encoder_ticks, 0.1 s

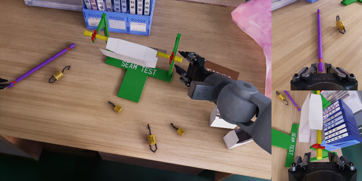R joints 59 46 -97 113 54 -22 -7, 572 -38 315, 63 52 -58, 70 -7 71, 44. L joints 59 -26 -35 -47 -15 4 76, 475 615 35, 53 -45 -72, -64 -76 0, 22. Camera 92 -6 1163, 38 8 -92, 21 -98 0
2715,2567,947,3329,2666,1794,1969,44,2725,1752,1647,1513,1872,2090,2917,22

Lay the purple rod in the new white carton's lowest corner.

2715,2567,947,3329,2666,1794,1969,44,2719,1740,1653,1527,1879,2078,2908,22
